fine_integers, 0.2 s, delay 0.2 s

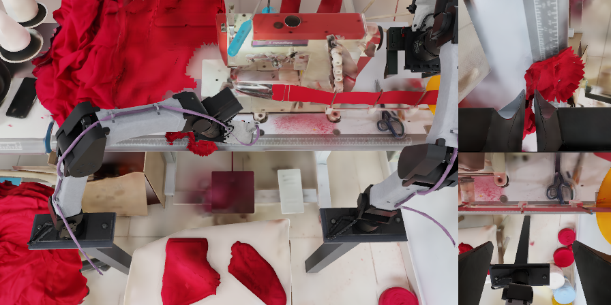R 280 -452 299, 47 -2 -88, -1 -100 2, 87. L 260 29 70, 34 -20 -92, -91 16 -37, 9. Camera -265 -28 1018, 43 0 -90, -2 -100 -1
28034,-45169,29921,30305,-100,7500,8696,26005,2900,6977,-18655,22864,-5700,920

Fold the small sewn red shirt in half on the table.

28041,-45175,29942,30298,-101,7516,8700,30822,2064,14812,-18894,20580,-8203,0
